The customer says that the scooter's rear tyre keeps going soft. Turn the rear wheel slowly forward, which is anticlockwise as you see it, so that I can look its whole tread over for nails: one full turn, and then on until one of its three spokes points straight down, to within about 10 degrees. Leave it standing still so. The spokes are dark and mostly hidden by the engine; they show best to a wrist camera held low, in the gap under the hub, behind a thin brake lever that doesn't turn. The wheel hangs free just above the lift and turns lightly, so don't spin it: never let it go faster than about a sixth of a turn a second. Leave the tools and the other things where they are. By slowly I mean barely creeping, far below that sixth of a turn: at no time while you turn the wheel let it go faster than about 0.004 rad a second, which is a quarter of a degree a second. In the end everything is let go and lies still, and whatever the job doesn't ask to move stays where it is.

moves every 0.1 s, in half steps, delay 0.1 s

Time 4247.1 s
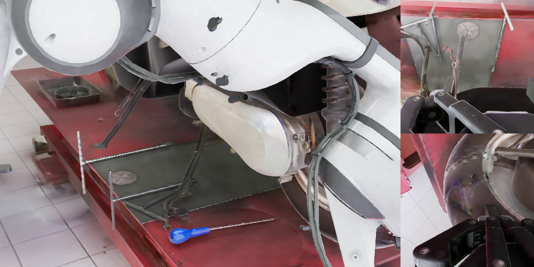C521 R587611446519550585480417553000e477514374 L410566561540589523449501586088e288522474

R516476501502504494500
R516476501502506497500
R516476501503504495500
R516476501503504492500
R516476501503504492500
R516476501503504492500
R516476501503504492500
R516476501503504492500
R516476501503504492500
R516476501503504492500
R516476501503504492500
R516476501503504492500
R516476501503504492500
R516476501503504492500
R516476501503504492500
R516476501503504492500
R516476501503504492500
R516476501503504495500
R516476501502506497500
R516476501502504494500
R516476501503504492500
R516476501502504494500
R516476501502506497500
R516476501503504495500
R516476501503504492500
R516476501503504495500
R516476501502506497500
R516476501503504495500
R516476501503504492500
R516476501502504494500
R516476501503506495500
R516476501502504494500
R516476501503504492500
R516476501503504495500
R516476501503506495500
R516476501503504495500
R516476501503504492500
R516476501503504495500
R516476501503506495500
R516476501503504495500
R516476501503504492500
R516476501503504495500
R516476501503506495500
R516476501503504495500
R516476501503504492500
R516476501503504495500
R516476501503506495500
R516476501503504495500
R516476501503504492500
R516476501503504495500
R516476501503506495500
R516476501503504495500
R516476501503504492500
R516476501503504495500
R516476501502506497500
R516476501503504495500
R516476501503504492500
R516476501502504494500
R516476501503506495500
R516476501502504494500
R516476501503504492500
R516476501503504495500
R516476501503506495500
R516476501503504495500
R516476501503504492500
R516476501503504492500
R516476501503504492500
R516476501503504492500
R516476501503504492500
R516476501503504492500
R516476501503504492500
R516476501503504492500
R516476501503504492500
R516476501503504492500
R516476501503504492500
R516476501503504492500
R516476501503504492500
R516476501503504492500
R516476501503504495500
R516476501503506495500
R516476501503504495500
R516476501503504492500
R516476501503504495500
R516474501503506495500
R516474501503504495500
R516474501503504492500
R516474501503504495500
R516476501502506497500
R516476501503504495500
R516476501502504494500
R516476501502504494500
R516476501502506497500
R516476501503504495500
R515476503502504494500
R515476503503504495500
R515476503502506497500
R515476503503504495500
R515476503503504492500
R515476503503504495500
R515476503502506497500
R515476503503504495500
R516476501503504492500
R516476501502504494500
R516476501503506495500
R516476501502504494500
R515476503503504492500
R515476503503504495500
R515476503502506497500
R515476503503504495500
R515476503503504492500
R515476503502504494500
R515476503503506495500
R515476503503504495500
R515476503503504492500
R515476503503504495500
R516476501503506495500
R515476503503504495500
R515476503503504492500
R516476501503504495500
R516476501503506495500
R515476503503504495500
R515476503503504492500
R516476501503504495500
R516476501503506495500
R516476501503504495500
R516476501503504492500
R516476501503504492500
R516476501503504492500
R515476503503504492500
R516476501503504492500
R516476501503504492500
R516476501503504492500
R516476501503504492500
R516476501503504492500
R516476501503504492500
R516476501503504492500
R516476501503504492500
R516476501503504492500
R516476501503504492500
R515476503503504495500
R515476503503506495500
R516476501503504495500
R515476503503504492500
R516476501503504495500
R516476501503506495500
R516476501503504495500
R516476501503504492500
R516476501503504495500
R516476501503506495500
R516476501503504495500
R516476501503504492500
R516476501503504495500
R516476501502506497500
R516476501503504495500
R516476501503504492500
R516474501502504494500
R516474501503506495500
R516476501502504494500
R515476503503504492500
R515476503503504495500
R516476501502506497500
R516476501503504495500
R516476501503504492500
R515476503503504495500
R516476501503506495500
R515476503503504495500
R515476503503504492500
R515476503503504495500
R516476501503506495500
R515476503503504495500
R516476501503504492500
R516476501503504495500
R516476501502506497500
R516476501503504495500
R516476501503504492500
R516476501503504495500
R516476501503506495500
R516474501503504495500
R516474501503504492500
R516474501503504495500
R516476501502506497500
R515476503502504494500
R515476503503504492500
R515476503502504494500
R515476503502506497500
R515476503502504494500
R515476503503504492500
R515476503503504492500
R515476503503504492500
R515476503503504492500
R515476503503504492500
R515476503503504492500
R515476503503504492500
R515476503503504492500
R515476503503504492500
R515476503503504492500
R515476503503504492500
R515476503503504492500
R515476503503504492500
R515476503503504492500
R515476503503504495500
R515476503502506497500
R515476503503504495500
R515476503503504492500
R515476503502504494500
R515476503502506497500
R515476503502504494500
R515476503503504492500
R515476503502504494500
R515478503502506497500
R515478503503504495500
R515478503503504492500
R515476503503504495500
R515476503503506495500
R515476503503504495500
R515476503503504492500
R515476503503504495500
R515476503502506497500
R515476503503504495500
R515476503503504492500
R515476503502504494500
R515476503503506495500
R515476503502504494500
R515476503503504492500
R515476503502504494500
R515476503503506495500
R515476503503504495500
R515476503503504492500
R515476503503504495500
R515476503503506495500
R515476503503504495500
R515476503503504492500
R515476503503504495500
R515476503503506495500
R515476503503504495500
R515476503503504492500
R515476503503504495500
R515476503503506495500
R515476503503504495500
R515476503503504492500
R515476503503504495500
R515476503503506495500
R515476503503504495500
R515476503503504492500
R515476503503504495500
R515476503503506495500
R515476503503504495500
R515476503503504492500
R515476503503504492500
R515476503503504492500
R515476503503504492500
R515476503503504492500
R515476503503504492500
R515476503503504492500
R515476503503504492500
R515476503503504492500
R515476503503504492500
R515476503503504492500
R515476503503504492500
R515476503503504492500
R515476503503504492500
R515476503503504495500
R515476503503506495500
R515476503503504495500
R515476503503504492500
R515476503503504495500
R515476503502506497500
R515476503503504495500
R515476503503504492500
R515476503502504494500
R515476503503506495500
R515476503503504495500
R515476503503504492500
R515476503503504495500
R515476503503506495500
R515474503503504495500
R515474503503504492500
R515474503503504495500
R515474503503506495500
R515476503503504495500
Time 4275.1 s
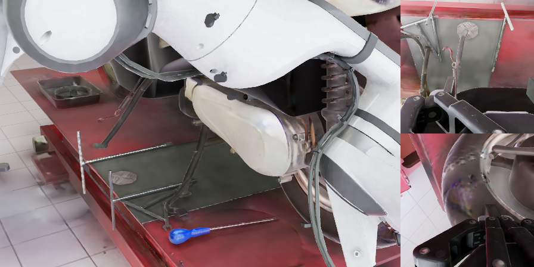C521 R587609446519550585480417553000e476513373 L410566561540589523449501586088e288522474

R515476503503504492500
R515476503503504495500
R515476503502506497500
R515474503503504495500
R515474503503504492500
R515476503502504494500
R515476503502506497500
R515476503503504495500
R515476503503504492500
R515476503502504494500
R515476503503506495500
R515476503503504495500
R515476503503504492500
R515476503503504495500
R515476503503506495500
R515476503503504495500
R515476503503504492500
R515476503503504495500
R515476503502506497500
R515476503503504495500
R515476503503504492500
R515476503502504494500
R515476503503506495500
R515476503502504494500
R515476503503504492500
R515476503503504495500
R515476503503506495500
R515476503503504495500
R515476503503504492500
R515476503503504492500
R515476503503504492500
R515476503503504492500
R515476503503504492500
R515476503503504492500
R515476503503504492500
R515476503503504492500
R515476503503504492500
R515476503503504492500
R515476503503504492500
R515476503503504492500
R515476503503504492500
R515476503503504492500
R515476503503504495500
R515476503503506495500
R515476503503504495500
R515476503503504492500
R515476503503504495500
R515474503503506495500
R515474503503504495500
R515474503503504492500
R515474503503504495500
R515476503502506497500
R515476503503504495500
R515476503503504492500
R515476503502504494500
R515476503503506495500
R515476503502504494500
R515476503503504492500
R515476503503504495500
R515476503502506497500
R515476503503504495500
R515476503503504492500
R515476503502504494500
R515476503503506495500
R515476503502504494500
R515476503503504492500
R515476503503504495500
R515476503502506497500
R515476503503504495500
R515476503503504492500
R515476503502504494500
R515476503503506495500
R515476503503504495500
R515476503503504492500
R515476503503504495500
R515476503503506495500
R515476503503504495500
R515474503503504492500
R515474503503504495500
R515476503503506495500
R515476503503504495500
R515476503503504492500
R515476503503504495500
R515476503502506497500
R515474503503504495500
R515474503503504492500
R515476503502504494500
R515476503503506495500
R515476503503504495500
R515476503503504492500
R515476503503504492500
R515476503503504492500
R515476503503504492500
R515476503503504492500
R515476503503504492500
R515476503503504492500
R515476503503504492500
R515476503503504492500
R515476503503504492500
R515476503503504492500
R515476503503504492500
R515476503503504492500
R515476503503504492500
R515476503503504495500
R515476503502506497500
R515476503503504495500
R515476503503504492500
R515476503502504494500
R515476503503506495500
R515476503503504495500
R515476503503504492500
R515476503503504495500
R515476503502506497500
R515476503503504495500
R515476503503504492500
R515476503502504494500
R515476503503506495500
R515476503502504494500
R515476503503504492500
R515476503503504495500
R515476503503506495500
R515476503503504495500
R515476503503504492500
R515476503503504495500
R515476503503506495500
R515476503503504495500
R515476503503504492500
R515476503503504495500
R515476503503506495500
R515476503503504495500
R515476503503504492500
R515474503503504495500
R515474503503506495500
R515474503503504495500
R515476503503504492500
R515476503503504495500
R515476503502506497500
R515476503503504495500
R515476503503504492500
R515476503502504494500
R515476503503506495500
R515476503502504494500
R515476503503504492500
R515476503503504495500
R515476503502506497500
R515476503503504495500
R515476503503504492500
R515476503502504494500
R515476503503506495500
R515476503503504495500
R515476503503504492500
R515476503503504492500
R515476503503504492500
R515476503503504492500
R515476503503504492500
R515476503503504492500
R515476503503504492500
R515476503503504492500
R515476503503504492500
R515476503503504492500
R515476503503504492500
R515476503503504492500
R515476503503504492500
R515476503503504492500
R515476503503504495500
R515476503502506497500
R515476503503504495500
R515476503503504492500
R515476503502504494500
R515476503503506495500
R515476503503504495500
R515476503503504492500
R515476503503504495500
R515476503503506495500
R515476503503504495500
R515476503503504492500
R515474503503504495500
R515474503503506495500
R515474503503504495500
R515476503503504492500
R515476503503504495500
R515476503502506497500
R515476503503504495500
R515476503503504492500
R515476503502504494500
R515476503502506497500
R515476503502504494500
R515476503503504492500
R515476503503504495500
R515476503502506497500
R515476503503504495500
R515476503503504492500
R515476503502504494500
R515476503503506495500
R515476503503504495500
R515476503503504492500
R515476503503504495500
R515476503503506495500
R515476503503504495500
R515476503503504492500
R515476503503504495500
R515476503503506495500
R515476503503504495500
R515476503503504492500
R515476503503504495500
R515476503503506495500
R515476503503504495500
R515476503503504492500
R515476503503504495500
R515476503502506497500
R515476503503504495500
R515476503503504492500
R515476503503504492500
R515476503503504492500
R515476503503504492500
R515476503503504492500
R515476503503504492500
R515476503503504492500
R515476503503504492500
R515476503503504492500
R515476503503504492500
R515476503503504492500
R515476503503504492500
R515476503503504492500
R515476503503504492500
R515476503502504494500
R515476503503506495500
R515476503502504494500
R515476503503504492500
R515476503503504495500
R515476503503506495500
R515476503503504495500
R515476503503504492500
R515476503503504495500
R515476503503506495500
R515476503503504495500
R515476503503504492500
R515476503503504495500
R515476503502506497500
R515476503503504495500
R515476503503504492500
R515476503503504495500
R515476503503506495500
R515474503503504495500
R515474503503504492500
R515474503503504495500
R515476503503506495500
R515476503503504495500
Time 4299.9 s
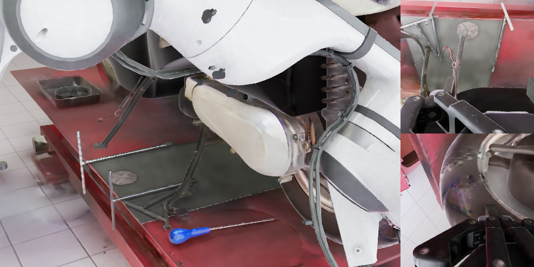C521 R587607445519550585480417553000e476513373 L410566561540589523449501586088e288522474

R515476503503504492500
R515476503503504495500
R515476503502506497500
R515476503503504495500
R515476503503504492500
R515476503502504494500
R515476503503506495500
R515476503502504494500
R515476503503504492500
R515476503503504495500
R515476503502506497500
R515476503503504495500
R515476503503504492500
R515476503502504494500
R515476503503506495500
R515476503502504494500
R515476503503504492500
R515476503503504495500
R515476503502506497500
R515476503503504495500
R515476503503504492500
R515476503503504495500
R515476503503506495500
R515476503503504495500
R515476503503504492500
R515476503503504492500
R515476503503504492500
R515476503503504492500
R515476503503504492500
R515476503503504492500
R515476503503504492500
R515476503503504492500
R515476503503504492500
R515476503503504492500
R515476503503504492500
R515476503503504492500
R515476503503504492500
R515476503503504492500
R515476503503504495500
R515476503503506495500
R515476503503504495500
R515476503503504492500
R515476503503504495500
R515476503503506495500
R515476503503504495500
R515476503503504492500
R515476503503504495500
R515476503503506495500
R515476503503504495500
R515476503503504492500
R515476503503504495500
R515476503503506495500
R515476503503504495500
R515476503503504492500
R515476503503504495500
R515474503503506495500
R515474503503504495500
R515474503503504492500
R515476503503504495500
R515476503502506497500
R515476503503504495500
R515476503503504492500
R515476503502504494500
R515476503502506497500
R515476503502504494500
R515476503503504492500
R515476503503504495500
R514476505502506497500
R514476505503504495500
R515476503503504492500
R514476505503504495500
R514476505502504497500
R514476505503504495500
R514476505503504492500
R514476505503504495500
R514476505502506497500
R514476505503504495500
R514476505503504492500
R514476505502504494500
R514476505503504495500
R514476505503504495500
R514476505503504492500
R514476505503504495500
R515476503502506497500
R514476505503504495500
R514476505503504492500
R514476505503504492500
R515476503503504492500
R515476503503504492500
R514476505503504492500
R514476505503504492500
R515476503503504492500
R514476505503504492500
R514476505503504492500
R514476505503504492500
R514476505503504492500
R514476505503504492500
R514476505503504492500
R514476505503504492500
R514476505503504495500
R514476505503504495500
R514476505502504494500
R514476505503504492500
R514476505503504495500
R514476505503504495500
R514476505503504495500
R514476505503504492500
R514476505503504495500
R514476505503504495500
R514476505503504495500
R514476505503504492500
R514476505503504495500
R515476503503504495500
R515476503503504495500
R515476503503504492500
R514476505503504495500
R515476503503504495500
R515476503503504495500
R515476503503504492500
R515476503503504495500
R514476505502504497500
R514476505503504495500
R515476503503504492500
R514476505503504495500
R514476505502506497500
R514476505503504495500
R514476505503504492500
R514476505503504495500
R514476505503504495500
R514476505503504495500
R514476505503504492500
R514476505503504495500
R514476505503504495500
R514476505503504495500
R514476505503504492500
R514476505503504495500
R514476505503504495500
R514476505503504495500
R514476505503504492500
R515476503503504495500
R515476503503504495500
R515476503503504495500
R515476503503504492500
R515476503503504495500
R515476503502504497500
R515476503503504495500
R514476505503504492500
R514476505503504492500
R514476505503504492500
R514476505503504492500
R514476505503504492500
R514476505503504492500
R514476505503504492500
R514476505503504492500
R514476505503504492500
R514476505503504492500
R514476505503504492500
R514476505503504492500
R514476505503504492500
R514476505503504492500
R496488485502504494500
R476498464502504494500
R469502457503504495500
R463506458503504495500
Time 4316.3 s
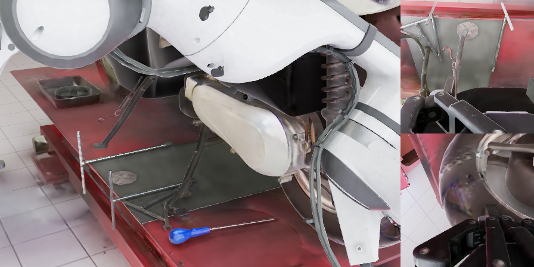C521 R588606444520549585480417553000e475512373 L410566561540589523449501586088e288522474

R455510470
R447536493
R444560511
R447560514
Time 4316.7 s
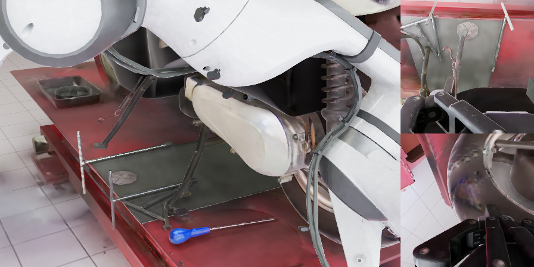C521 R587608440522549585481417553000e475512371 L410566561540589523449501586088e288522474

R449576526
R452584535
R457574531
R455578537
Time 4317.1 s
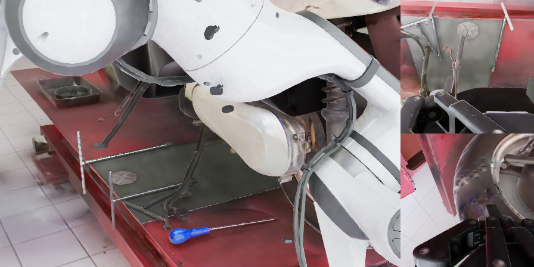C521 R583618444521547586480416551000e478514373 L410566561540589523449501586088e288522474

R454580543
R458566537
R454568546
R452568552
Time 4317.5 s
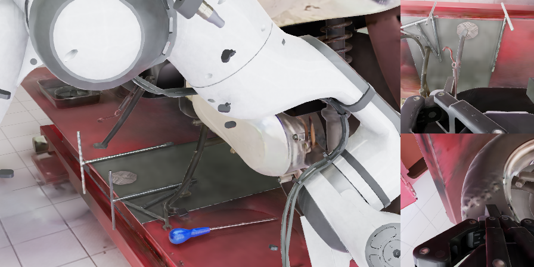C521 R580627450521547586480416551000e481518376 L410566561540589523449501586088e288522474

R458556544
R456554550
R461548551
R463544550
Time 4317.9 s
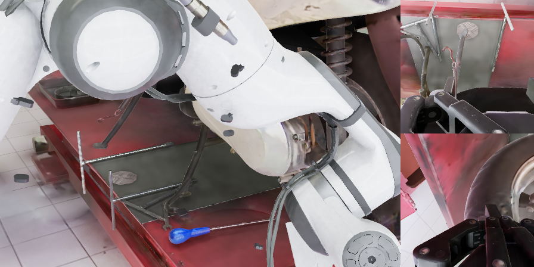C521 R576633457520547586480416551000e482520378 L410566561540589523449501586088e288522474

R471536536
R473532532
R475526526
R475524526
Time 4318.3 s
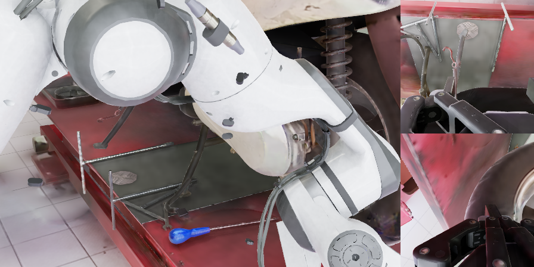C521 R574636463520547586480416550000e483522381 L410566561540589523449501586088e288522474

R474524524
R475524522495500497500
R475524519495500497500
R476522518
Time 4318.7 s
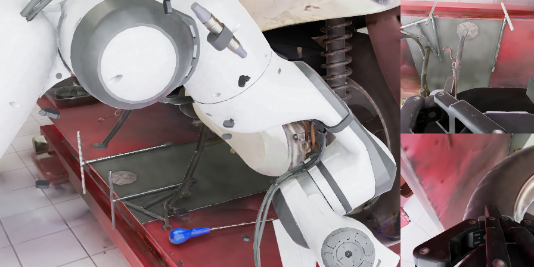C521 R573638467520547586480416550000e484524383 L410566561540589523449501586088e288522474

R476522518
R477522513
R477520509
R479518503
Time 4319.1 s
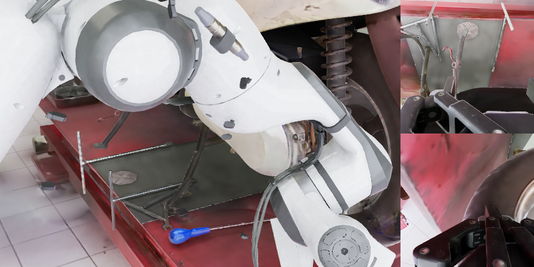C521 R572639470520547586480416550000e484524384 L410566561540589523449501586088e288522474

R480516501
R481514499
R478512500
R481508496
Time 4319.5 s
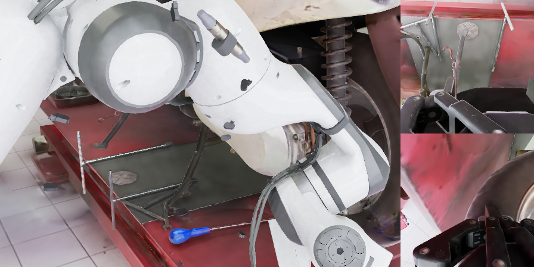C521 R572640470521547585479417551000e484525384 L410566561540589523449501586088e288522474

R486504495
R492498494
R496494495
R498492496
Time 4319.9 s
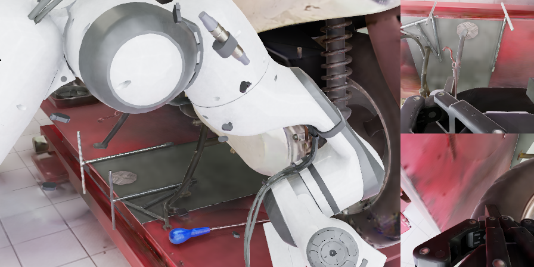C521 R570642470521548585479417552000e484525384 L410566561540589523449501586088e288522474

R498492496
R498492496
R499494497
R499496497
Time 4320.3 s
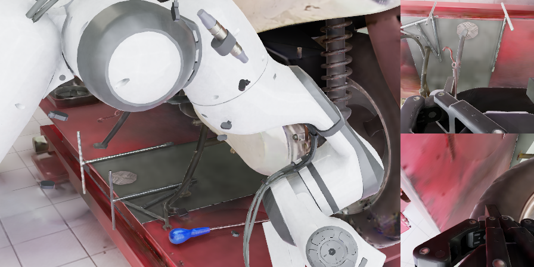C521 R569641470521548585479417552000e484524384 L410566561540589523449501586088e288522474

hold
hold
hold
hold
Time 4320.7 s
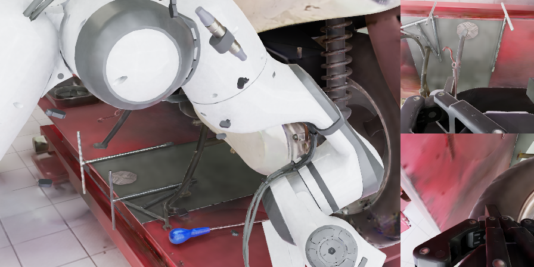C521 R569641470522548585479417552000e484524384 L410566561540589523449501586088e288522474

hold
R502500501502502501500
hold
R502500501501500498500
R502500501
R504500501500500500500
hold
R504500501498498499500
R504500501500500500500
R504500501
R506500499
R507500500498498499500
R506500502500498500500
R506500502501500503500
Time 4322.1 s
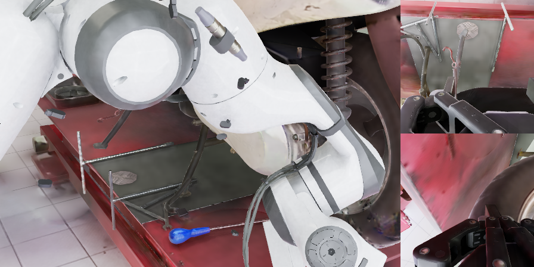C521 R570640469522548585479417552000e484524384 L410566561540589523449501586088e288522474

R504502501500498500500
R504502501
R504502501
R504502501501500503500
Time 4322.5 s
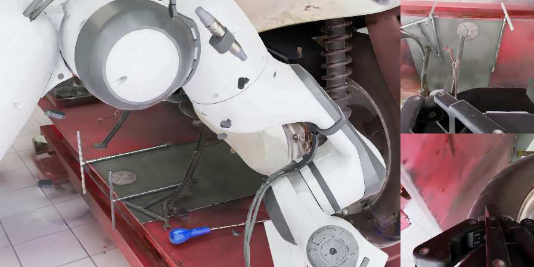C521 R570640469522548585479417552000e484524384 L410566561540589523449501586088e288522474

R504504501
R503504499500498500500
R502504501500500500500
R503504499501500503500
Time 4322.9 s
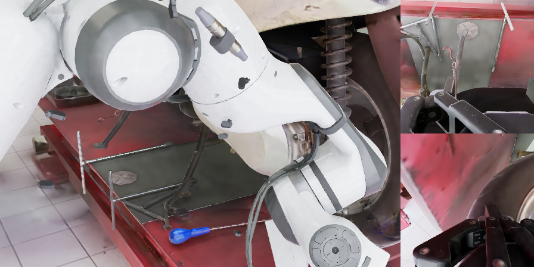C521 R571640469522548585479418552000e484524384 L410566561540589523449501586088e288522474

R503502499
R503500499501500498500
hold
hold
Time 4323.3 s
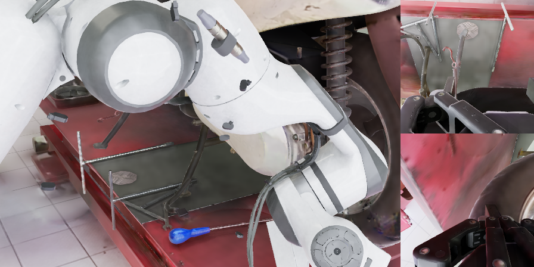C521 R571640469521548585480417552000e484524384 L410566561540589523449501586088e288522474

hold
hold
R502498501500500500500
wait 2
R500500500499500497500
R500500500500500500500
hold
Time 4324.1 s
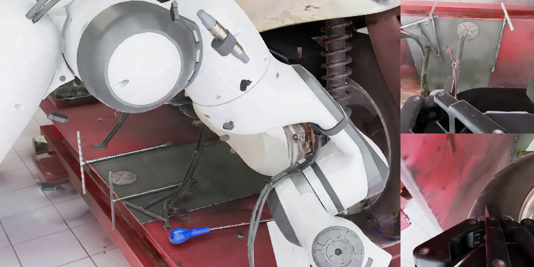C521 R571640469521548585479417552000e484524384 L410566561540589523449501586088e288522474

hold
R500500500498500499500
R500500500500500500500
R500500500501502503500
R500500500500500500500
hold
hold
R502500501501502503500
R502500501500500500500
hold
hold
R502500501501502503500
R502500501500500500500
hold
hold
R499500502501500503500
R499500502500500500500
R500500500
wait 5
R500500500499500502500
hold
R500500500498500499500
hold
R500502500499500502500
hold
R501502498498500499500
hold
R501502498499500502500
hold
R501502498498498499500
R500502500500500500500
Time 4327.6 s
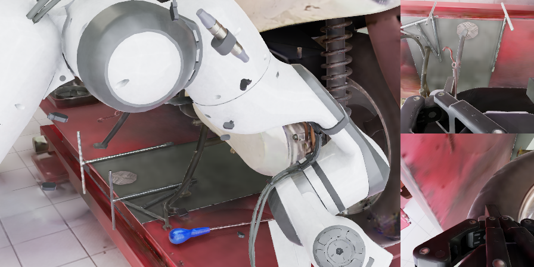C521 R572640469522548585479417552000e484524384 L410566561540589523449501586088e288522474

hold
hold
R500500500499500497500
R502500501500500500500
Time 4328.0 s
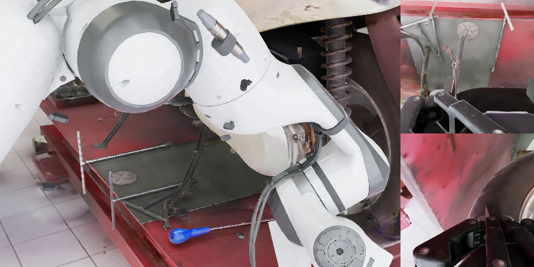C521 R572640469522548585479417552000e484525384 L410566561540589523449501586088e288522474

hold
hold
R500500500499500497500
R500500500500500500500
hold
hold
R500500500499498497500
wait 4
R500500500500500500500
R500500500501502503500
hold
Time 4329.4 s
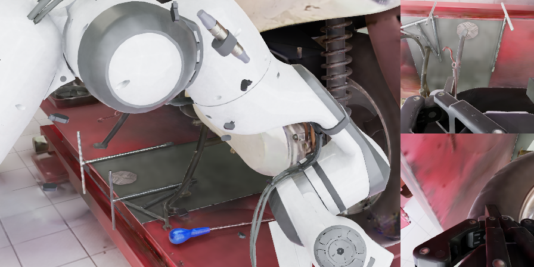C521 R572640469522548585478418552000e484525384 L410566561540589523449501586088e288522474

R500500500500500500500
hold
R502498501501502503500
R502498501
R502498501500500500500
R500500500
R500500500501502503500
hold
R500500500500500500500
hold
R501500498501500503500
R501500498500500500500
hold
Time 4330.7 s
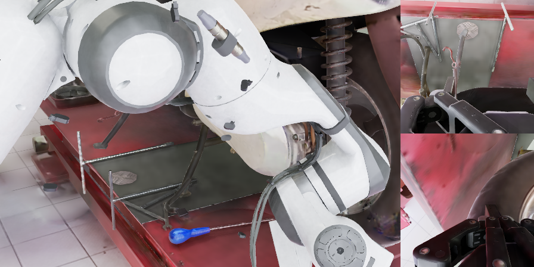C521 R572640469522548585479417552000e485525384 L410566561540589523449501586088e288522474

hold
R503500499502500501500
R503500499500500500500
R503500499499498497500
R501500498500500500500
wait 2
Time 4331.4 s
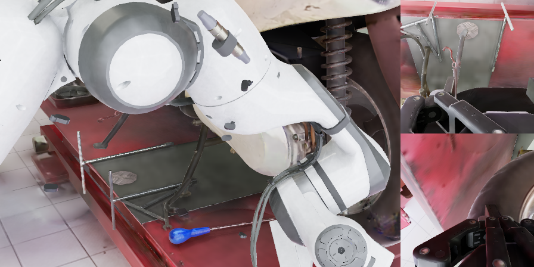C521 R573640469522548585479417552000e485525384 L410566561540589523449501586088e288522474

R501500498501500498500
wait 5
R501500498502502501500
R503500499500500500500
hold
hold
R503498499502500501500
hold
R503498499501500498500
hold
R502498501500500500500
R501496503
R501496503499498497500
R502496504500500500500
R502496504
R502496504
R502496504498500499500
R503496502500500500500
R503496502
R503496502
R503496502
R503496502
R503496502
R503496502
R503496502
R503496502
R503496502
R503496502
R503496502
R503496502
R503496502
R503496502
R503496502
R503496502
R503496502
R503496502
R503496502
R503496502
R503496502
R503496502
R503496502
R503496502
R505496503
R505496503
R505496503
R505496503
R505496503
R505496503
R505496503
R506496502
R506496502
R506496502
R506496502
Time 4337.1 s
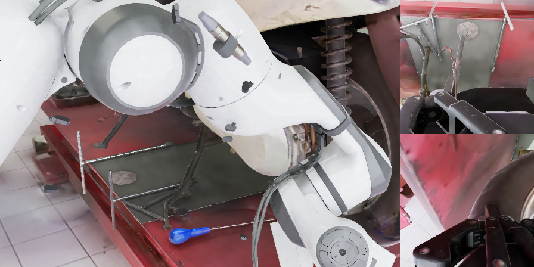C521 R573640469521548585478418552000e485525384 L410566561540589523449501586088e288522474

R506496502
R506496502
R506496502
R506496502
R506496502
R508496503
R508496503
R508496503
R508496503
R508496503
R508496503
R508496503
R508496503
R508496503
R508496503
R508496503
R508496503
R508496503
R508496503
R508496503
R508496503
R508496503
R508496503
R508496503
R508496503
R508496503
R508496503
R508496503
R508494503
R509494504
R509494504
R509494504
R509494504
R509494504
R509494504
R509494504
R509494504
R509494504
R511494502
R512494503
R512494503
R512494503
R512494503
R512494503
R512494503
R512492503
R512492503
R512492503
R512492503
R512492503
R514492505
R514492505
R514492505
R514492505
R514492505
R514492505
R514492505
R514492505
R514492505
R514492505
R514492505
R515492506
R515492506
R515490506
R515490506
R515490506
R515490506
R515490506
R515490506
R515490506
R515490506
R515490506
R515490506
R515490506
R515490506
R515490506
R515490506
R515490506
R515490506
R515490506
R515490506
R515490506
R515490506
R515490506
R515490506
R515490506
R515490506
R517490504
R517490504
R517490504
R517490504
R517490504
R517490504
R517490504
R517490504
R517490504
R517490504
R517490504
R517490504
R517490504
R517490504
R517490504
R517490504
R517490504
R517490504
R517490504
R517490504
R517490504
R517490504
R517490504
R517490504
R517488504
R517488504
R517488504
R517488504
R517488504
R517488504
R517488504
R517488504
R517488504
R517488504
R517488504
R517488504
R517488504
R517488504
R517488504
R517488504
R517488504
R517488504
R517488504
R517488504
R517488504
R517488504
R517488504
R517488504
R517488504
R517488504
R517488504
R517488504
R517488504
R517488504
R517488504
R517488504
R517488504
R518488502
R518488502
R518488502
R518488502
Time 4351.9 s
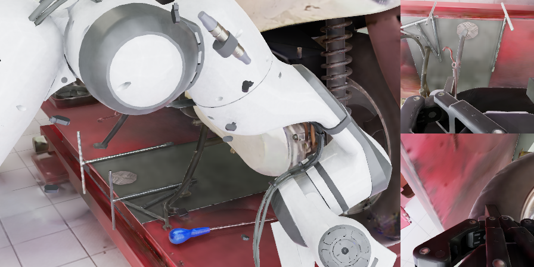C521 R573640469520549585478418553000e485525384 L410566561540589523449501586088e288522474

R518488502
R518488502
R518488502
R518488502
R518488502
R518488502
R518488502
R518488502
R518488502
R518488502
R518488502
R518488502
R518488502
R518488502
R518488502
R518488502
R518488502
R518488502
R518488502
R518488502
R518488502
R518488502
R518488502
R518488502
R518488502
R518486502
R518486502
R518488502
R518486502
R518486502
R518486502
R518486502
R518486502
R518486502
R518486502
R518486502
R518486502
R518486502
R519486501
R519486501
R519486501
R519486501
R519486501
R519486501
R519486501
R519486501
R519486501
R519486501
R519486501
R519486501
R519486501
R519486501
R519486501
R519486501
R519486501
R519486501
R519486501
R519486501
R519486501503504502500
R519486501
R519486501503502499500
R519486501502504501500
R519486501
R518486502
R518486502503502499500
R519486501
R519486501503504502500
R518486502502504501500
R518486502503504499500
R518486502
R518486502503504502500
R518486502503504499500
R518486502
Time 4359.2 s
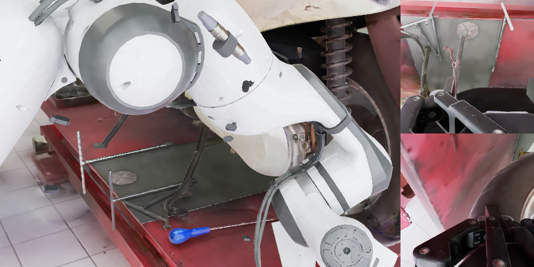C521 R573640468520549585478418553000e485525384 L410566561540589523449501586088e288522474

R518486502
R518486502502504501500
R518486502
R518486502501502498500
R518486502503504499500
R518486502
R518486502
R519486501
R519486501
R519486501
R519486501
R519486501
R519486501
R519486501
R519486501
R519486501
R519486501
R519486501
R519486501
R519486501
R519486501
R519486501
R519486501
R519486501
R519486501
R519486501
R519486501
R519486501
R519486501
R519486501
R519486501
R519486501
R519486501
R519486501
R519486501
R519486501
R519486501
R519486501
R519486501
R519486501
R519486501
R519486501
R519486501
R519486501
R519486501
R519486501
R519486501
R519486501
R519486501
R519486501
R519486501
R519486501
R519486501
R519486501
R519486501
R519486501
R519486501
R519486501
R520486499
R520486499
R520484499
R520484499
R520484499
R520486499
R520484499
R520484499
R520484499
R520484499
R520484499
R520484499
R520484499
R520484499
R520484499
R520484499
R520484499
R520484499
R520484499
R520484499
R520484499
R520484499
R520484499
R520484499
R520484499
R520484499
R520484499
R520484499
R520484499
R520484499
R520484499
R520484499
R520484499
R520484499
R520484499
R520484499
R520484499
R520484499
R520484499
R520484499
R520484499
R520484499
R520484499
R520484499
R520484499
R520484499
R520484499
R520484499
R520484499
R520484499
R520484499
R520484499
R521484497
R521484497
R521484497
R520484499
R520484499
R520484499
R520484499
R520484499
R520484499
R521484497
R521484497
R521484497
R521484497
R521484497
R521484497
R521484497
R521484497
R521484497
R521484497
R521484497
R521484497
R521484497
R521484497
R521484497
R521484497
R521484497
R521484497
R521484497
R521484497
R521484497
R521484497
R521484497
R521484497
R521484497
R521484497
R521484497
R521484497
R521484497
R521484497
R521482497
R521482497
R521482497
R521482497
R521482497
R521482497
R521482497
R521482497
R521482497
R521482497
R521482497
R521482497
R521482497
R521482497
R521482497
R521482497
R521482497
R521482497
R521482497
R521482497
R521482497
R521482497
R521482497
R521482497
R521482497
R521482497
R521482497
R522482496
R522482496
R521482497
R521482497
R521482497
R521482497
R521482497
R521482497
R521482497
R522482496
R522482496
R522482496
R521482497
R521482497
R522482496
R522482496
R522482496
R522482496
R522482496
R522482496
R522482496
R522482496
R522482496
R522482496
R522482496
R522482496
R522482496
R522482496
R522482496
R522482496
R522482496
R522482496
R522482496
R522482496
R522482496
R522482496
R522482496
R522482496
R522482496
R522482496
R522482496
R522482496
R522482496
R522482496
R522482496
R522482496
R522482496
R522482496
R522482496
R522482496
R522482496
R522482496
R522482496
R522482496
R522482496
R522482496
R522482496
R522482496
R522482496
R522482496
R522482496
R522482496
R522482496
R522482496
R522482496
R522482496
R522482496
R522482496
R522482496
R522482496
R522482496
R522482496
R522482496
R522482496
R522482496
R522482496
R522482496
R522482496
R523482494
R523482494
R523482494
R522482496502506501500
R522482496
R522482496501504498500
R522482496503504499500
R522482496502506501500
R522482496
R522482496501504498500
R522482496
R522482496502506501500
R522482496503504499500
R522482496
R522482496
R521482497502506501500
R521482497
R521482497501504498500
R521482497
R521482497502506501500
R521482497503504499500
R521482497
R521482497
R521482497
R521482497
R521482497
R521482497
R521482497
R521482497
R521482497
R521482497
R521482497
R521482497
R521482497
R521482497
R521482497
R522482496502506501500
R522482496
R522482496501504498500
R522482496
R522482496502506501500
R521482497503504499500
R521482497
R521482497
R521482497502506501500
R521482497503504499500
R521482497
R521482497
R521482497502506501500
R521482497503504499500
R521482497
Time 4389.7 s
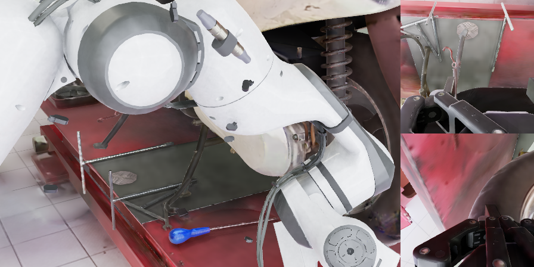C521 R573640468519549585478418552000e485525383 L410566561540589523449501586088e288522474

R521482497
R521482497502506501500
R522482496503504499500
R522482496501504498500
R522482496
R521482497502506501500
R521482497503506499500
R521482497501504498500
R521482497503506499500
R521482497502506501500
R521482497503506499500
R521482497502504497500
R521482497503506499500
R521482497502506501500
R521482497503506499500
R521482497502504497500
R521482497503504499500
R522482496503506499500
R521482497
R521482497502504497500
R522482496503504499500
R522482496503506499500
R522482496
R521482497502504497500
R522482496503506499500
R522482496502506501500
R522482496503506499500
R522482496502504497500
R522482496503504499500
R522482496503506499500
R522482496
R522482496502504497500
R522482496
R522482496
R522482496
R522482496
R522482496
R522482496
R522482496
R522482496
R522482496
R522482496
R522482496
R522482496
R522482496
R522482496503506499500
R522482496503506499500
R522482496
R522482496502504497500
R522482496503504499500
R522482496503506499500
R522482496
R522482496502504497500
R522482496503506499500
R522482496502506501500
R522482496503506499500
R522482496502504497500
R522482496503504499500
R522482496503506499500
R522482496
R522482496502504497500
R522482496503504499500
R522482496503506499500
R522482496
R522482496502504497500
R522482496503506499500
R522482496502506501500
R522482496503506499500
R522482496502504497500
R522482496501504498500
R522482496503506499500
R522482496
R522482496502504497500
R522482496503506499500
R522482496503506499500
R522482496
R522482496502504497500
R522482496503506499500
R522482496503506499500
R522482496
R522482496502504497500
R522482496503506499500
R522482496503506499500
R522482496
R522482496502504497500
R522482496503506499500
R522482496503506499500
R522482496
R523482494502504497500
R523482494503506499500
R523482494503506499500
R523482494
R523482494502504497500
R523482494
R523482494
R523482494
R522482496
R522482496
R522482496
R522482496
R522482496
R522482496
R522482496
R522482496
R522482496
R522482496
R522482496501506498500
R523482494502506501500
R523482494501506498500
R523482494502504497500
R522482496501506498500
R523482494503506499500
R523482494
R523482494502504497500
R523482494501506498500
R523482494503506499500
R523482494
R523480494502504497500
R523480494501506498500
R523480494503506499500
R523480494
R523480494502504497500
R523480494501506498500
R523480494502506501500
R523480494501506498500
R523480494502504497500
R522482496501506498500
R522482496503506499500
R523482494
R523482494502504497500
R523480494501506498500
R523480494503506499500
R523480494
R523480494502504497500
R523480494501506498500
R523480494503506499500
R523482494
R523480494502504497500
R523480494503506499500
R523480494503506499500
R523480494
R523480494502504497500
R523480494501506498500
R523480494503506499500
R523480494
R523480494502504497500
R523480494503506499500
R523480494503506499500
R523480494
R523480494502504497500
R523480494503506499500
R523480494502506501500
R523480494503506499500
R523480494502504497500
R523480494
R523480494
R523480494
R522482496
R522482496
R522482496
R522482496
R522482496
R522482496
R522482496
R522482496
R522482496
R522482496
R522482496503506499500
R522482496503506499500
R522482496
R522480496502504497500
R522480496503506499500
R522482496503506499500
R522480496
R522480496502504497500
R523480494503506499500
R523480494503506499500
R523480494
R523480494502504497500
R523480494503506499500
R523480494503506499500
R523480494
R523480494502504497500
R523480494503506499500
R523480494503506499500
R523480494
R523480494502504497500
R523480494503506499500
R523480494502506501500
R523480494503506499500
R523480494502504497500
R523480494501506498500
R522480496503506499500
R523480494
R523480494502504497500
R523480494503506499500
R523480494503506499500
R523480494
R523480494502504497500
R523480494503506499500
R523480494503506499500
R523480494
R523480494502504497500
R523480494503506499500
R523480494503506499500
R523480494
R523480494502504497500
R523480494503506499500
R523480494503506499500
R523480494
R523480494502504497500
R523480494501506498500
R523480494503506499500
R523480494
R523480494502504497500
R523480494
R523480494
R523480494
R522480496
R522480496
R522480496
R522480496
R522480496
R522480496
R522480496
R522480496
R522480496
R522480496
R522480496503506499500
R522480496502506501500
R522480496503506499500
R522480496502504497500
R522480496503506499500
R523480494503506499500
R523480494503506499500
R523480494502504497500
R523480494503506499500
R523480494503506499500
R523480494503506499500
R523480494502504497500
R523480494503506499500
R523480494503506499500
R523480494503506499500
R523480494502504497500
R523480494503506499500
R523480494503506499500
R523480494503506499500
R523480494502504497500
R523480494503506499500
R523480494502506501500
R523480494503506499500
R523480494502504497500
R522480496503506499500
R522480496503506499500
R523480494503506499500
R523480494502504497500
R523480494503506499500
R523480494503506499500
R523480494503506499500
R523480494502504497500
R523480494503506499500
R523480494503506499500
R523480494503506499500
R523480494502504497500
R523480494503506499500
R523480494503506499500
R523480494503506499500
R523480494502504497500
R523480494503506499500
R523480494503506499500
R523480494503506499500
R523480494502504497500
R523480494503506499500
R523480494503506499500
R523480494503506499500
R523480494502504497500
R523480494
R523480494
R523480494
R522480496
R522480496
